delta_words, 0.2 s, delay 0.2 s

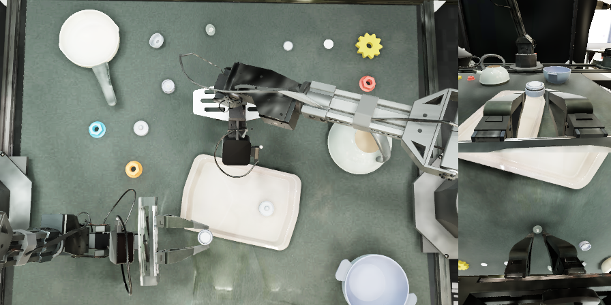R 37 830 178, 1 100 0, -100 1 0, 17. L -24 761 -62, 100 -8 0, 0 0 -100, 24. Camera 856, 3 99 11, 100 -3 0

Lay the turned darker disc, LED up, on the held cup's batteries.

R right 1 down 13 near 1 tipaway 0 close 1 L right 0 tipaway 0 close 9
